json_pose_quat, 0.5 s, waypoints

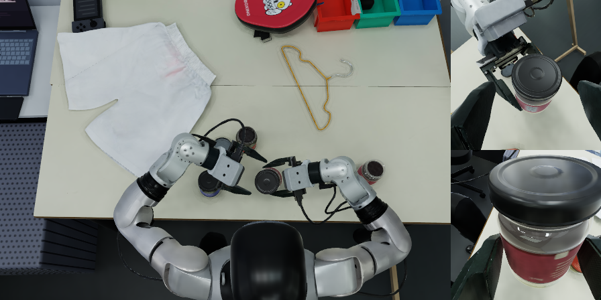R 223 -39 142, 0 87 -49, 94 17 29, 58. L 215 1 214, -24 -85 -46, -81 44 -38, 73. Camera -17 58 1109, 31 1 -95, -1 -100 -1
{"right": {"position": [0.223, -0.039, 0.142], "rotation": [0.292, -0.497, -0.707, -0.410], "gripper": 0.058}, "left": {"position": [0.215, 0.001, 0.214], "rotation": [0.337, 0.352, -0.778, 0.397], "gripper": 0.073}}

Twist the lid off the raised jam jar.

{"right": {"position": [0.223, -0.037, 0.147], "rotation": [0.291, -0.487, -0.716, -0.407], "gripper": 0.017}, "left": {"position": [0.210, -0.002, 0.217], "rotation": [0.347, 0.339, -0.778, 0.400]}}
